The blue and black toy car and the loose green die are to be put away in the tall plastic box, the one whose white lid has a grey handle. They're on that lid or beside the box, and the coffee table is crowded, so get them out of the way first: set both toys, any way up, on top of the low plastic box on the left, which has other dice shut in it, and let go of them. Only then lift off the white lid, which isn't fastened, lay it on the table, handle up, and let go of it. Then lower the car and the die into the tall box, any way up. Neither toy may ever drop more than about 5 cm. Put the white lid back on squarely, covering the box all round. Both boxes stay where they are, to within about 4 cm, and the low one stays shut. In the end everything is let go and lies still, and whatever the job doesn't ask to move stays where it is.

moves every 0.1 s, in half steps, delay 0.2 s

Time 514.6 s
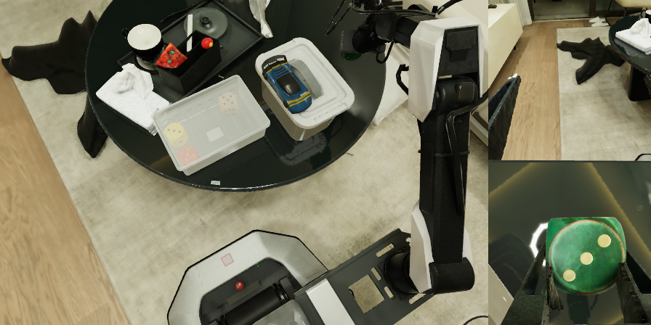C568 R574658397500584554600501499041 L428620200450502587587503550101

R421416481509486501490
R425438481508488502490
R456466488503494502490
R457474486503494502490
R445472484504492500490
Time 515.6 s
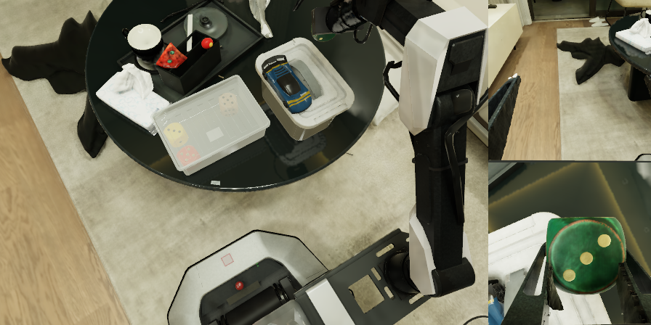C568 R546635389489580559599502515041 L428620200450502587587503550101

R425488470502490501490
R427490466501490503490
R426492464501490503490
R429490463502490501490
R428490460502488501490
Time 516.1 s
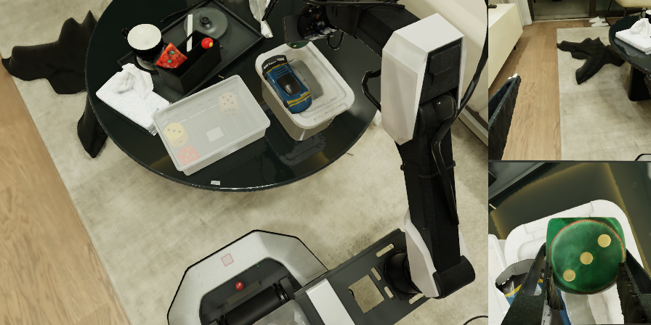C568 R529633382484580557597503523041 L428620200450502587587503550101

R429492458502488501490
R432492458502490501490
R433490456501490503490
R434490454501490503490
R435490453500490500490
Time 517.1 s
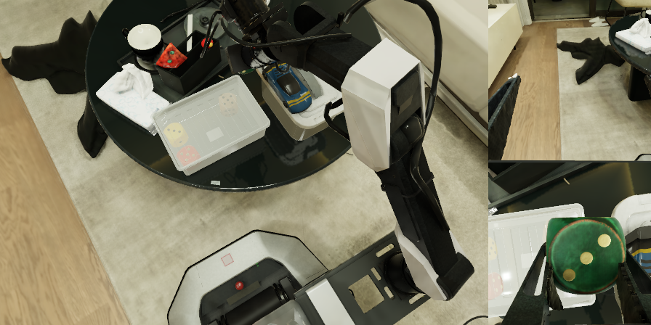C568 R498632361474580554592503539040 L428620200450502587587503550101

R444500446500490500490
R443506443500490500490
R446512443500490500490
R448518439498488499490
R451524441497490498490
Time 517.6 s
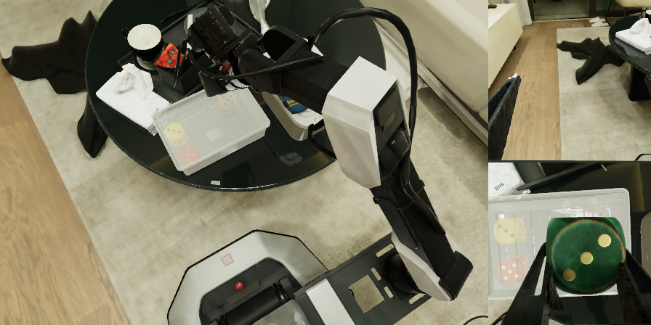C568 R485633348469580551589504546040 L428620200450502587587503550101

R453528442497490498490
R458540445496490495490
R461548447497492494490
R471560455497494494490
R477568461495494492490
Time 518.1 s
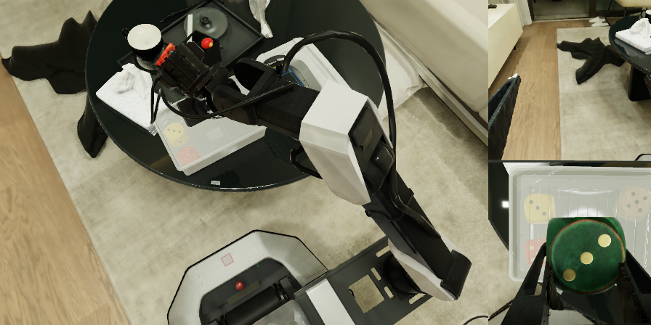C568 R475639335467582546584504553041 L428620200450502587587503550101

R489570475493496491490
R495564485495498492490
R498552492
R499532495
R499524495
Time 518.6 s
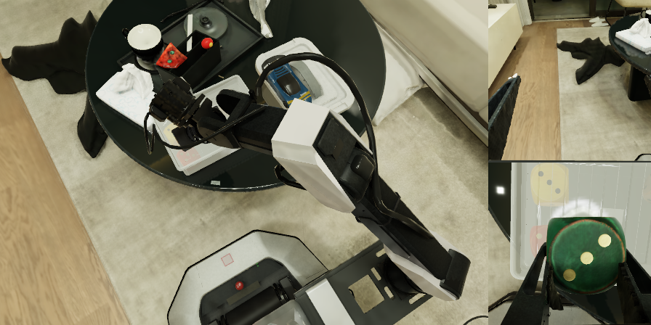C568 R471653329470586542583501556041 L428620200450502587587503550101

R497522498
R498522499
R498520499
R499520497
R499518497
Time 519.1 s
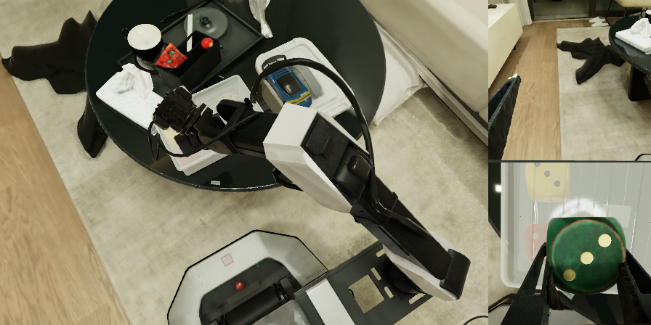C568 R471659328471586542583501556041 L428620200450502587587503550101

R498518499
R498518499
R498512499
R499506497
hold
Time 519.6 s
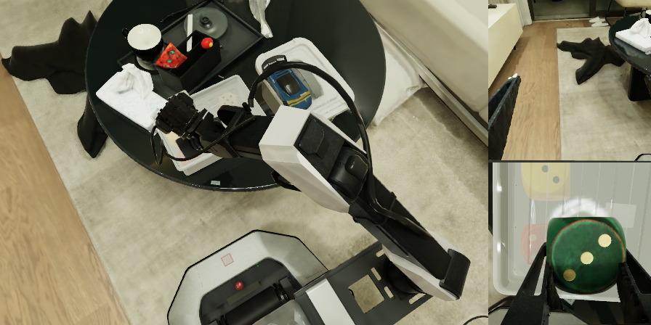C568 R471663328471586542583501556041 L428620200450502587587503550101

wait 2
R497500501500500500526
R498500499500500500526
R500500500498500499522
R501502498499500497505
hold
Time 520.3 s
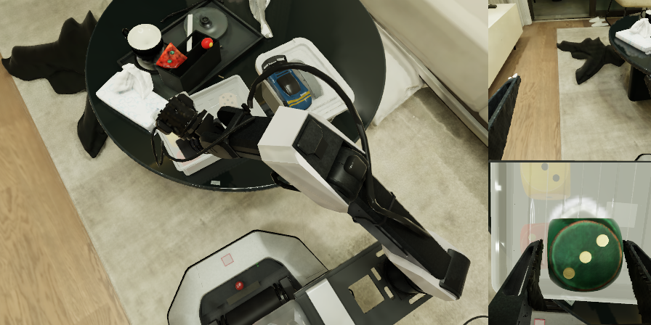C568 R471663328471586542583501556062 L428620200450502587587503550101

hold
hold
R500482500
R500464500
R498442499
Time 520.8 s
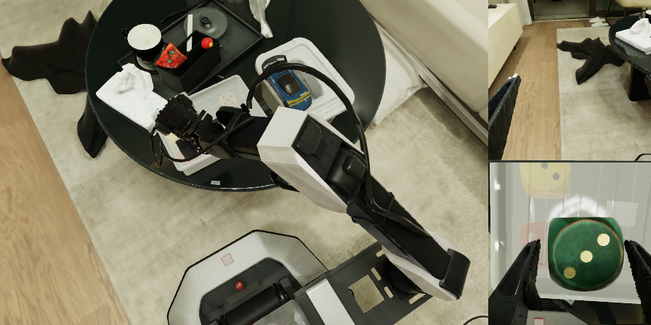C568 R471663328472587541583500556065 L428620200450502587587503550101

R500428496
R498442499
R497466501
R499490502
hold
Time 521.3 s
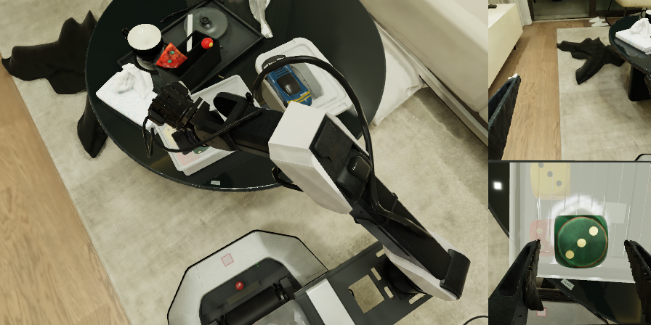C568 R471653327472586541583500556065 L428620200450502587587503550101

R513492510
R548474533500502500500
R601450562498504499500
R650418584499510502500
R684404582501512503500
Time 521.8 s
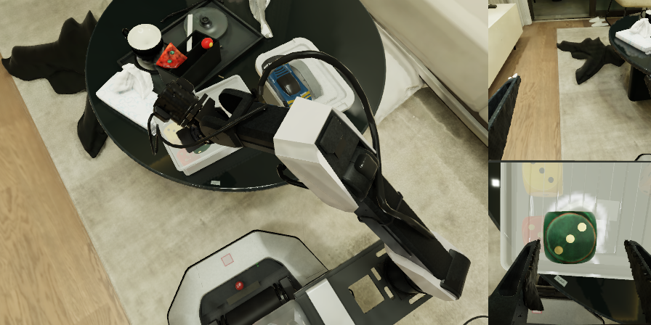C568 R477652330473588540582499557065 L428620200450502587587503550101

R699406559502510504500
R700418531502510504500
R679432508502510504500
R641448493502508504500
R589466490503506502500
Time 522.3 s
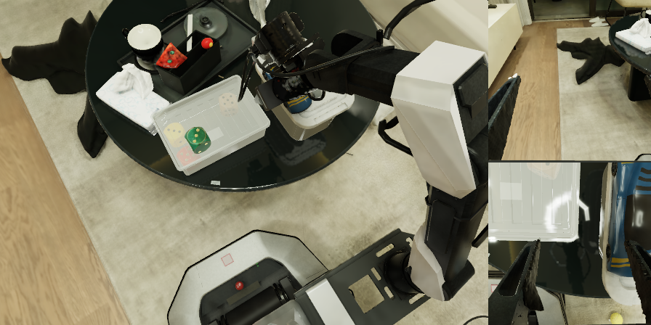C568 R519636343476588540585500552065 L428620200450502587587503550101

R541480494
R512490500
R502496501
hold
hold
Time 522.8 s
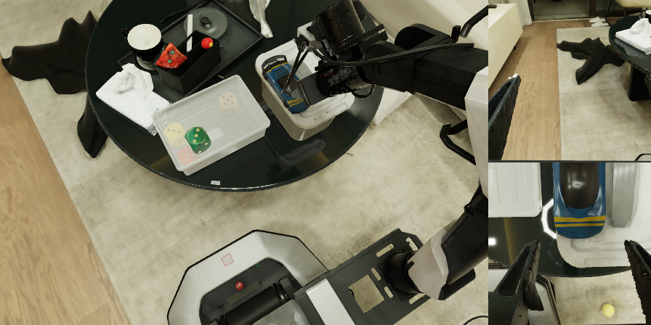C568 R534631342476587542587500549065 L428620200450502587587503550101

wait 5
R502520501502498501506
R501538503502498501506
R504550498498500499505
R501546498
R503544499
R503528499
R501522498
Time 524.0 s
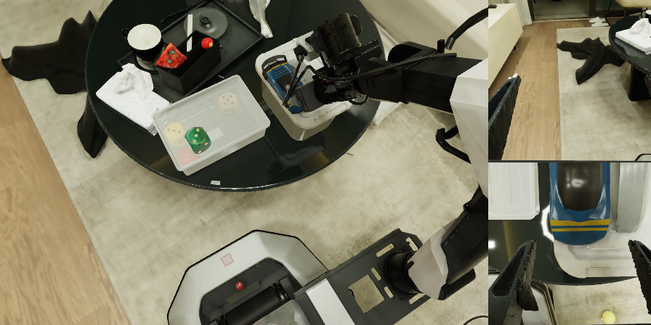C568 R534638343475586544587500550071 L428620200450502587587503550101

R500520500
R501524498
R499524497
R501522498
R501520498
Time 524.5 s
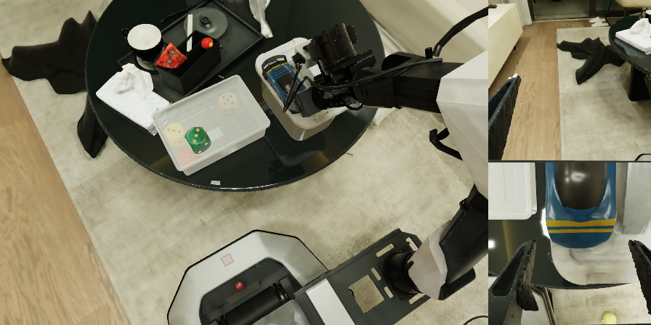C568 R534642343475587544587500550071 L428620200450502587587503550101

R499520497
R499514497
R501508498
hold
hold
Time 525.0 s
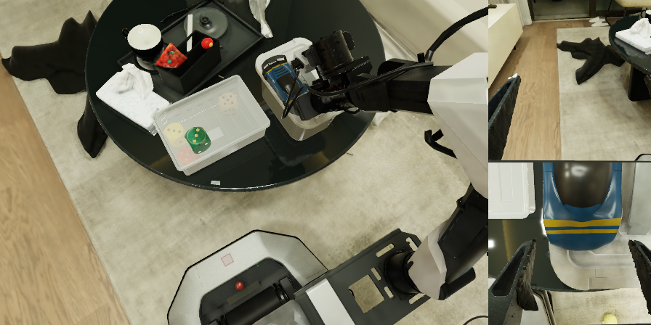C568 R534646343475587543587500550071 L428620200450502587587503550101

hold
R491510504
R486514508
R484516507
R485510505
R487506506
R486504508
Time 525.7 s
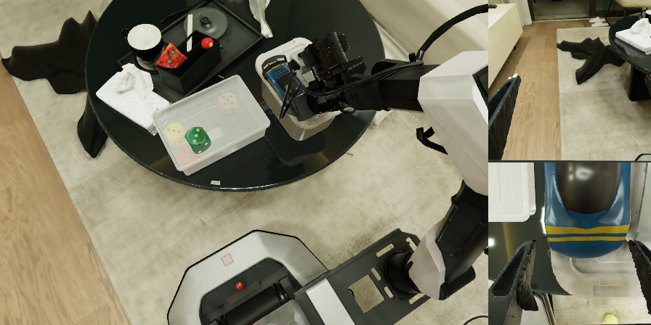C568 R533648344475587542586500550071 L428620200450502587587503550101

R485504510
R485504510
R488504505498498499460
R493504500498498499460
R495502497499498502460
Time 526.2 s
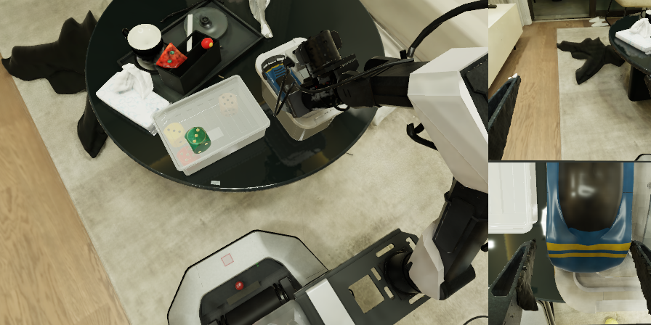C568 R530649346475587543586500550067 L428620200450502587587503550101

R495502497499500502460
R495502497500500500460
R497500498
R497500498
hold
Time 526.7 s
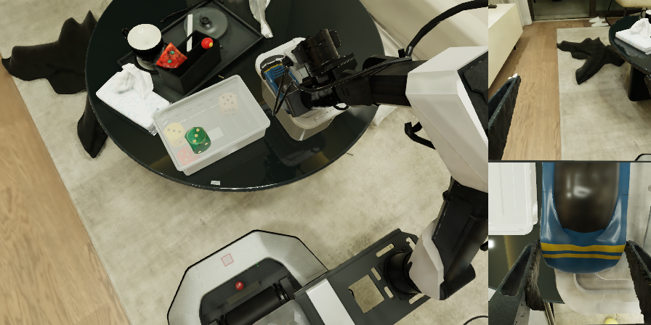C568 R530649347476587543586499550063 L428620200450502587587503550101

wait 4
R498488499
R498474499
R497462498
R497454501
R497460505
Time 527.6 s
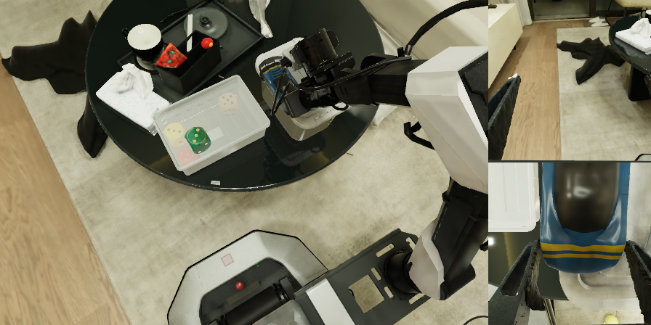C568 R530648345476588541586500551063 L428620200450502587587503550101

R497468510507500504490
R498480508
R500484507
R500484507
R500484507
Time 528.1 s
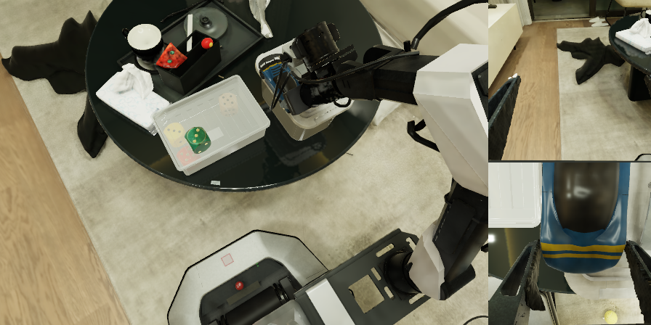C568 R529644345476588540586500551063 L428620200450502587587503550101

R500486507
R501492505
R501496503
hold
hold
hold
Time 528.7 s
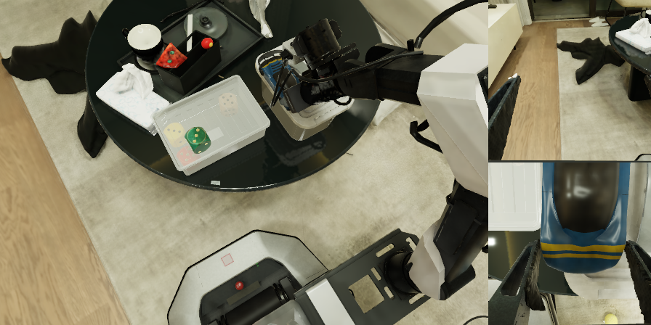C568 R529643345475587542586500551063 L428620200450502587587503550101

hold
R478498501497488498490
R455494501496476495490
R441502505496466495490
R438514503495460497490
R444522504493460496490
R447524504493460496490
R448526502495460497490
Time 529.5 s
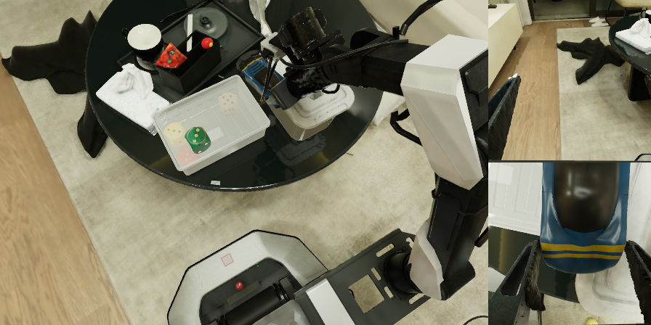C568 R519641346468589534571499570063 L428620200450502587587503550101

R450528503497462498490
R452530499497462498490
R453532498496460500490
R455534494496460502490
R456536495496460502490
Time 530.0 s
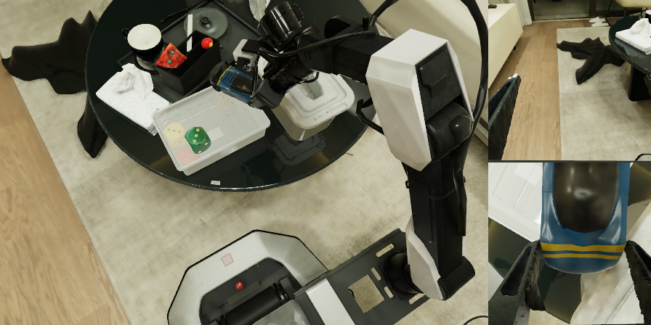C568 R508645348460589520543499590063 L428620200450502587587503550101

R458542492496460502490
R457544491498462503490
R466556487496470502490
R475558488496478502490
R484554488497484501490
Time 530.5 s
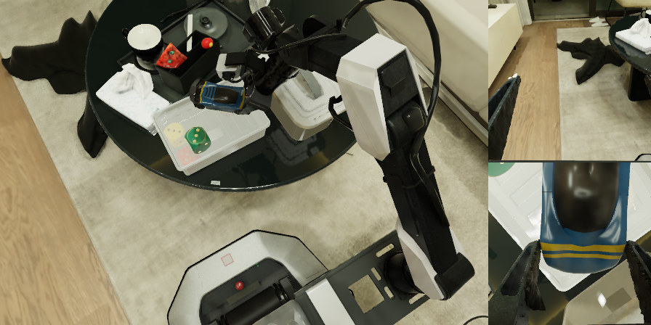C568 R499651347453588506511499599063 L428620200450502587587503550101

R490544489497492501490
R494536490
R496532491
R496528491
R496526491
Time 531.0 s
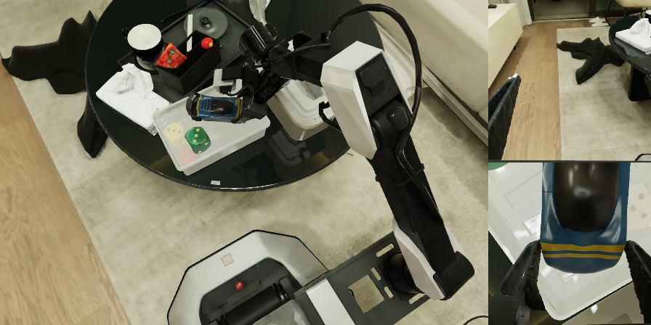C568 R496660347451587503503499600063 L428620200450502587587503550101

R496524491
R496524491
R496522491
R496518491
R496512491
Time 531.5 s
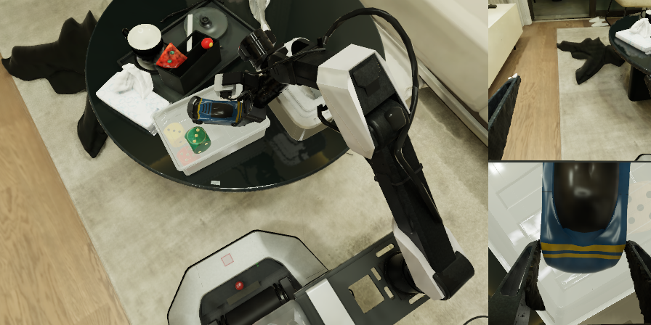C568 R496664347451587503503499600063 L428620200450502587587503550101

R496508491
R496506491
R496506491
R496506491
R497506494
R499504497
hold
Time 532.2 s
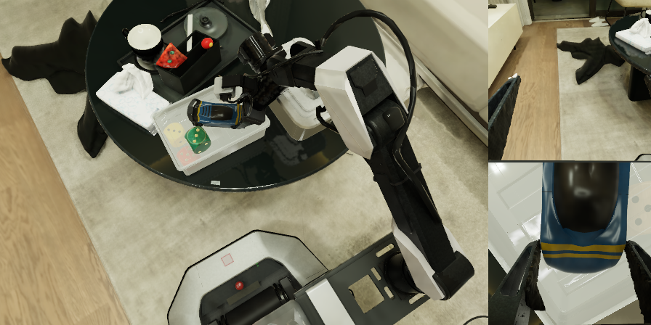C568 R496666346451587502502500600063 L428620200450502587587503550101

hold
hold
hold
R500500500500500500518
R500500500500498500518
R500500500500500500516
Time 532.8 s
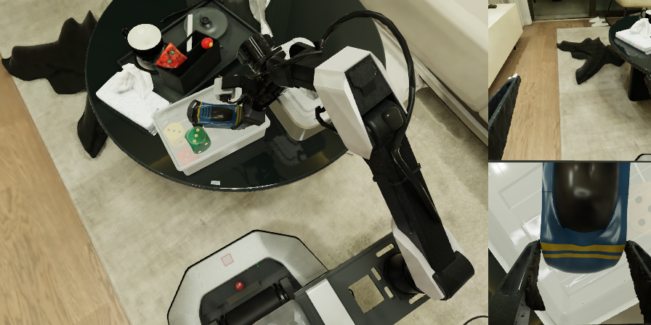C568 R496666345451587501502500600063 L428620200450502587587503550101

R503504499
R503504499
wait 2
R503486499
R503468499
R503444502500500500522
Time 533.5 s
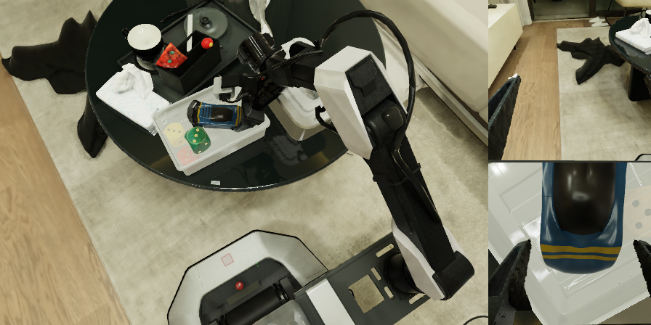C568 R495666345451587501502500600079 L428620200450502587587503550101

R504426505502500501522
R501446505503500502513
R500474507
R502494504
R503502502
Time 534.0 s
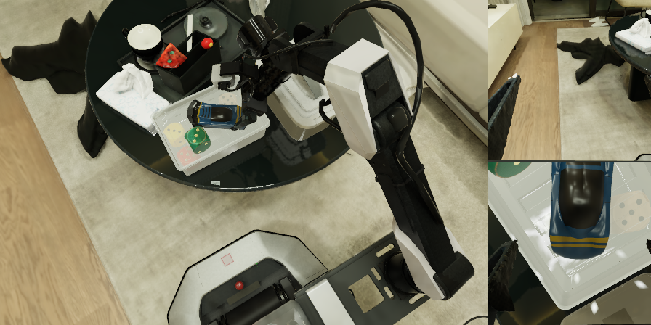C568 R496654345451587501501500600100 L428620200450502587587503550101

hold
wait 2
R506496506500504500500
R518480517503514502500
R536460533507530504500
R556434547512544507500
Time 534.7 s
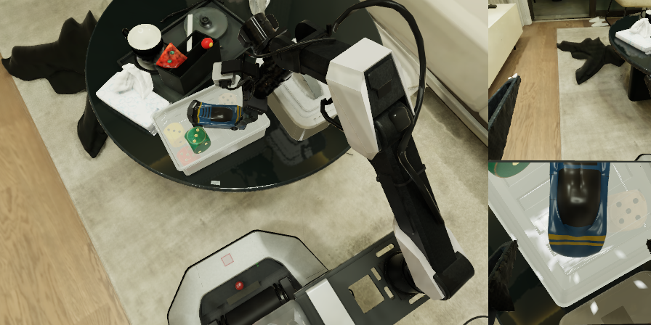C568 R496654346451587502504500600100 L428620200450502587587503550101

R574410552515554511500
R589400550516560516500
R600398543518564520500
R608400529517564522500
R607404514517562522500
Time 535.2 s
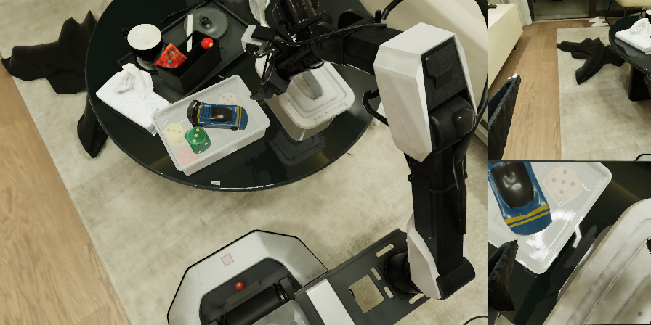C568 R512640357451582530546495589100 L428620200450502587587503550101

R601412506517556522500
R588426496517546522500
R570442492513536517500
R545464491507522511500
R519480495506508506500
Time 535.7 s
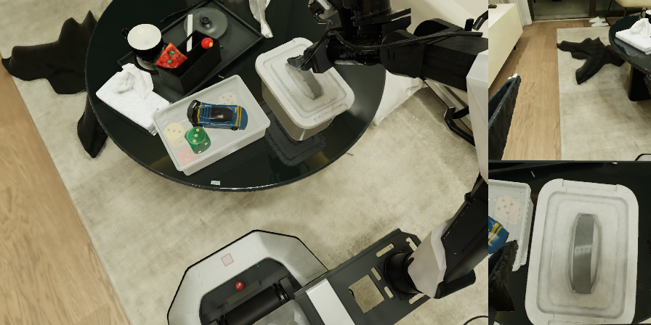C568 R536622361460568561582498557100 L428620200450502587587503550101

R505492499
hold
hold
hold
hold
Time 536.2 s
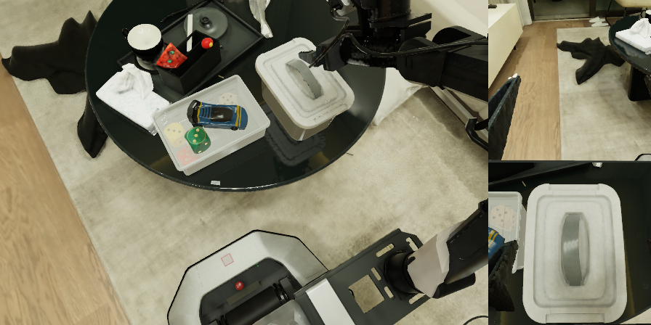C568 R539619361461565565586500551100 L428620200450502587587503550101

hold
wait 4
R494520506500502500490
R489542510500502500490
R482560510498502499482
R480574511494502499487
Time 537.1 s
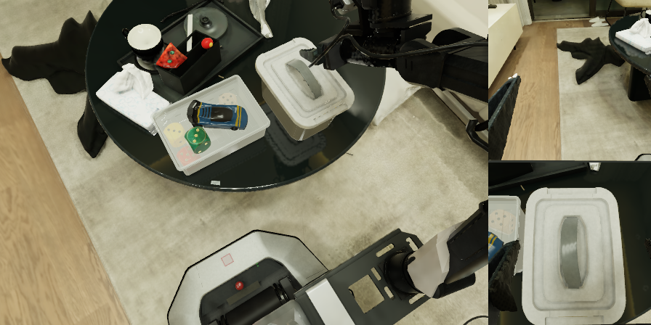C568 R539619362462563567587499550094 L428620200450502587587503550101

R479574513494502499481
R482572515497502498487
R486550508497500498493
R489548503497498498485
R490542506498498499486
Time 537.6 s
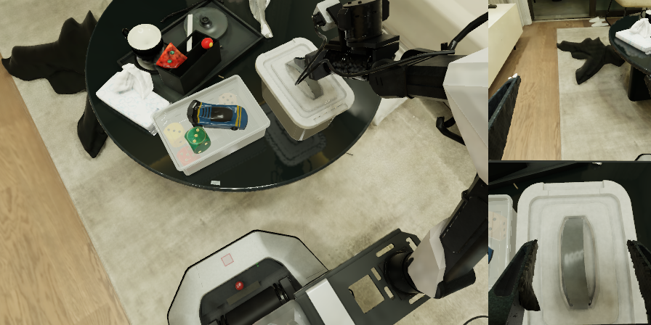C568 R536632365464564568588500548069 L428620200450502587587503550101

R490544506498500499492
R495538501
R495532501496498500487
R495526501498498499487
R495526501498498499492
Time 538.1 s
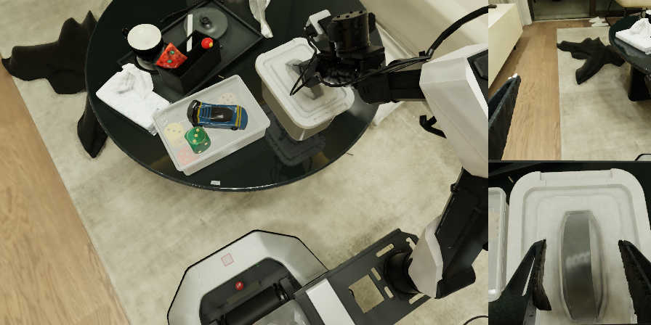C568 R535639366464564568588500547053 L428620200450502587587503550101

R496526500
R497524501
R496524502
R497522501
R497518498498500499460
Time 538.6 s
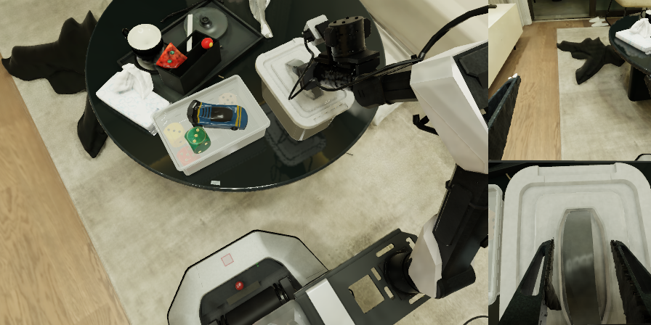C568 R534643367464564568588500548043 L428620200450502587587503550101

R497512498498500499460
R497508498498498499471
R498508499498498499476
R498508499498498499476
R498508499498500499476
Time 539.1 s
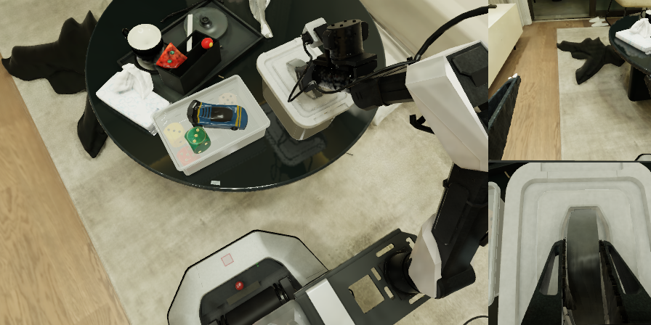C568 R534644367464564568588500548025 L428620200450502587587503550101

R498508499
R498508499
R498506499
R498506499
R499506497
R499506497
R499506497
R499506497
R499506497
R499504497
R499504497
R499504497
R499504497
R499482497
R501460498
R506438506
R510416518505500503490
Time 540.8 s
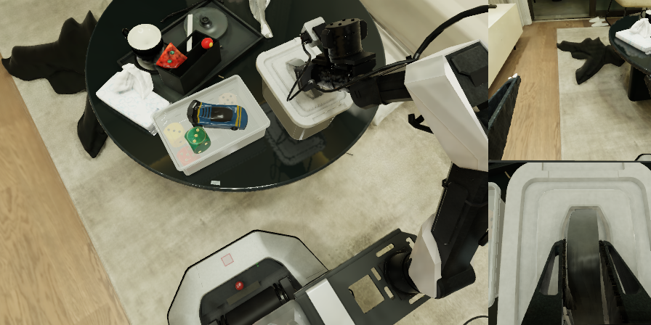C568 R534644367464566566588500548024 L428620200450502587587503550101

R527422541509500505490
R543430565513502505490
R557452573513506505490
R558470571511504504490
R559480569508504502490
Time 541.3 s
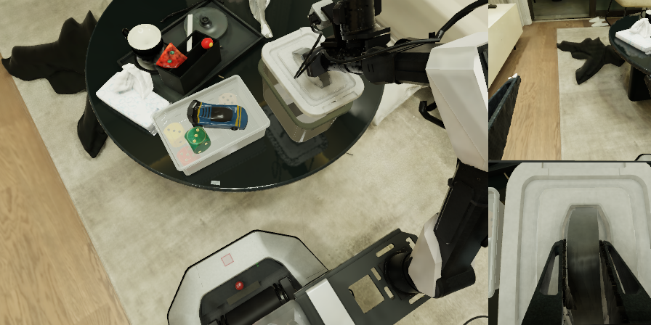C568 R538637372464568563587501549024 L428620200450502587587503550101

R560478572510504503490
R557476573511504502490
R557476573511504502490
R557476573510502503490
R560476572511502502490
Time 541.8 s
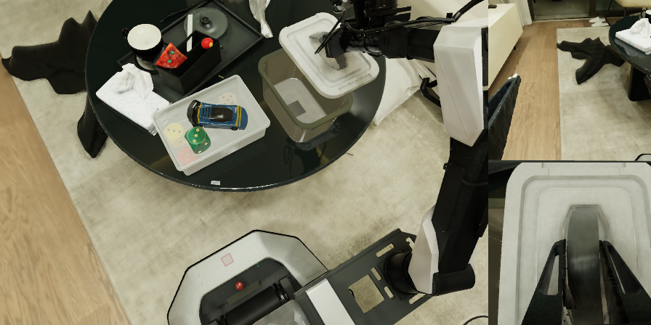C568 R550639385464569563587501549024 L428620200450502587587503550101

R560478575511504502490
R556478575511504502490
R554490569511502502490
R553504564511502502490
R543524549509504501490
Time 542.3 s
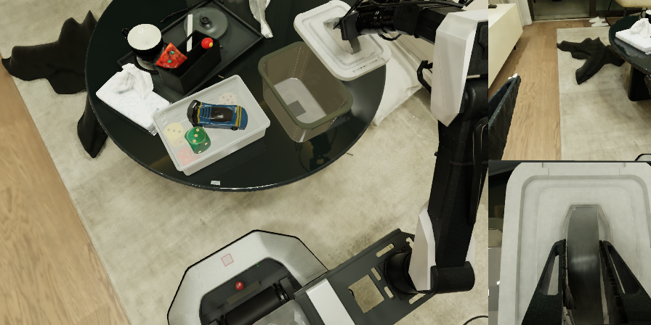C568 R560641399463568563587502549024 L428620200450502587587503550101

R534536536509504501490
R522540522509502501490
R515542514510500499490
R513544510510500499490
R512542512509502501490
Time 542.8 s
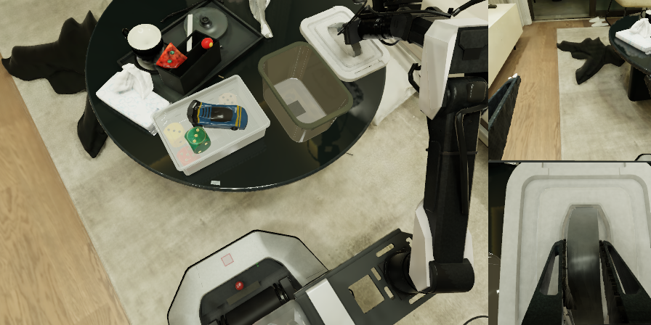C568 R566654406464568564588502548024 L428620200450502587587503550101

R512538512509502501490
R511528513509502501490
R511516513511502502490
R511494516511502502490
R510484518511502502490
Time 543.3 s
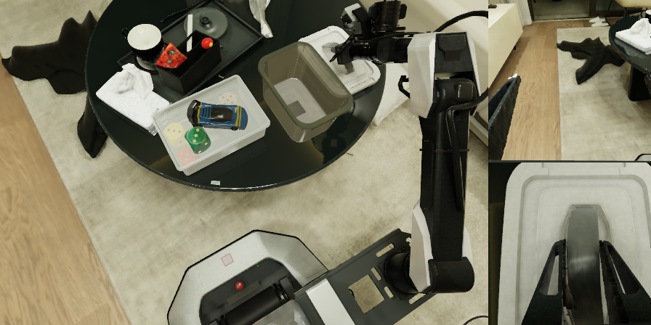C568 R566671405464569563587502549024 L428620200450502587587503550101

R512482519512502500490
R510486518512502500490
R511486516509502501490
R511488513509502501490
R511492513507502500490
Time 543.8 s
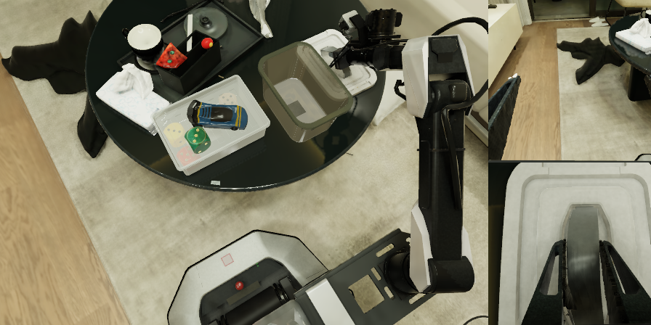C568 R566675406463567564587501549024 L428620200450502587587503550101

R512496512506502501490
R512500512
R513500510
R512500507
R513500505
